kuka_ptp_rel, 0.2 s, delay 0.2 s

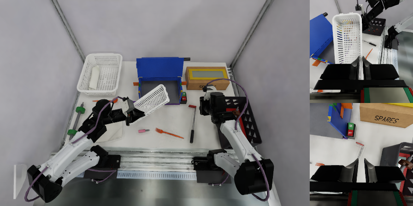R joints 9 58 40 -23 -1 -1, 290 -257 139, 75 14 -65, 18 -98 0, 18. L joints -33 44 36 -5 37 10, 183 75 255, 33 -93 -16, -94 -33 -3, 7. Camera -171 2 960, 51 2 -86, 3 -100 0

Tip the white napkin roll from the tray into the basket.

R: GRIP(17.0)
L: PTP_REL {A1 -2.06, A2 6.45, A3 2.24, A4 -1.07, A5 -1.35, A6 3.42}
L: GRIP(0.0)
